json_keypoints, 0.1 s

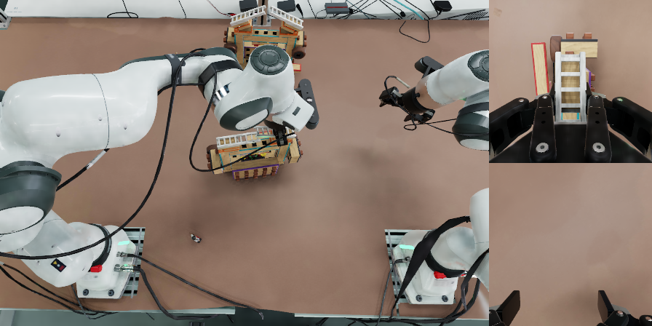R 419 -410 202, 25 5 -97, -49 -86 -17, 88. L 311 -35 261, 3 -16 -99, -99 -16 -1, 32. Camera -49 58 1044, 33 1 -95, 1 -100 -1
{"right": {"points": [389.0, -415.6, 317.5, 445.7, -363.6, 210.6, 392.8, -456.4, 192.4]}, "left": {"points": [307.0, -16.1, 379.1, 285.4, -39.5, 260.5, 336.7, -31.3, 260.9]}}

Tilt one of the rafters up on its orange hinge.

{"right": {"points": [388.9, -415.6, 317.5, 445.6, -363.6, 210.6, 392.7, -456.4, 192.3]}, "left": {"points": [309.9, -25.8, 381.2, 301.8, -39.3, 261.8, 321.9, -36.1, 261.8]}}
